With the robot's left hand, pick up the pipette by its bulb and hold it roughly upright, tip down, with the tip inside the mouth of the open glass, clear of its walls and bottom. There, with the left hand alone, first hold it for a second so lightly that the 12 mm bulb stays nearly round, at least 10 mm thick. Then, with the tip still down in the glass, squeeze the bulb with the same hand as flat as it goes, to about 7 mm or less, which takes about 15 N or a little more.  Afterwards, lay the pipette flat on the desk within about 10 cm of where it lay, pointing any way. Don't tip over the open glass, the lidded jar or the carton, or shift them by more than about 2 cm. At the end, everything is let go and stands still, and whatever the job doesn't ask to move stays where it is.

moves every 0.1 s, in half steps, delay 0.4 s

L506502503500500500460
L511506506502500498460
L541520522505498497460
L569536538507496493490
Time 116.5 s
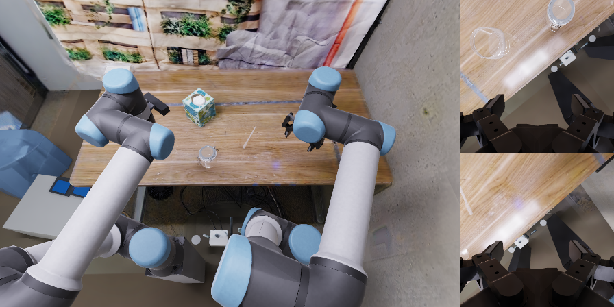C560 R558686367499600497574499433085 L432683364501600500577500436085

L611560558512492490460
L645578575514490488467
L668596584518488486481
L683606591518488484485
L689614592520488485489
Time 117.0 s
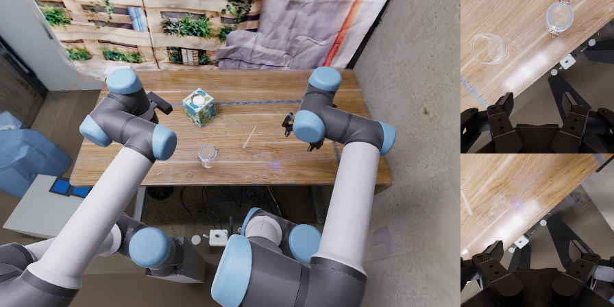C560 R558686367499600497574499433085 L436684367502600503577500437056

L691620592520488485500
L691626592520488485500
L689630592520488485500
L685634591522488485500
L683638589522488485500
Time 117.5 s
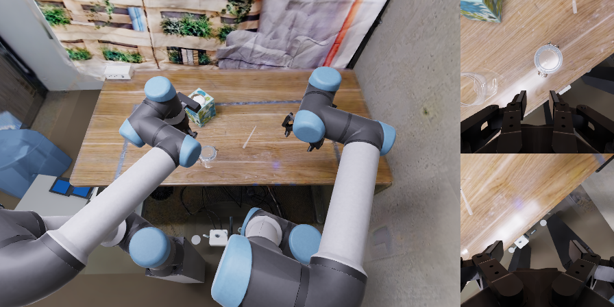C560 R558686367499600497574499433085 L461697381509599513581500441030

L677644588524486485500
L673648587526486486500
L656650581526484486500
L639648574528484486500
L609632560526486486500
